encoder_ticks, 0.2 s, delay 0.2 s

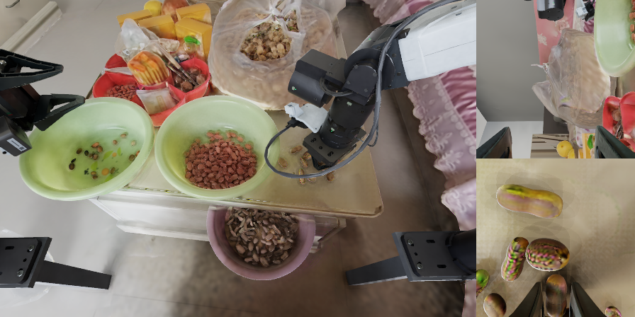R joints 49 100 58 -49 0 11, 185 -205 16, -1 -2 -100, 62 -79 1, 20. L joints -4 73 12 60 72 90, 226 245 184, 24 -97 0, -1 0 -100, 58. Camera -68 -20 437, 53 -2 -85, -2 -100 1
2611,3185,2710,1487,2053,2178,20,2004,2873,2180,2732,2871,3070,58

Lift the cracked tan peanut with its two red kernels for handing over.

2611,3186,2710,1488,2053,2178,12,2004,2873,2180,2732,2871,3070,57
